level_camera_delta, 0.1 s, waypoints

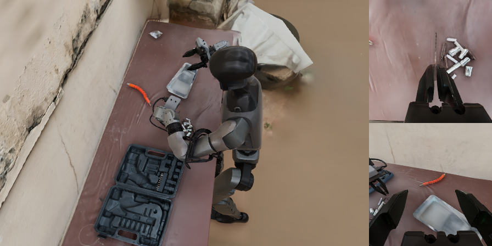R 18 934 965, -93 29 -22, -21 7 98, 82. L -44 1062 739, 24 87 44, 88 -1 -47, 5. Camera 1119, 1 83 56, 100 -1 0

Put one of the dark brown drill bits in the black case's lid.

R500504492501494498500 L489497451501479500495
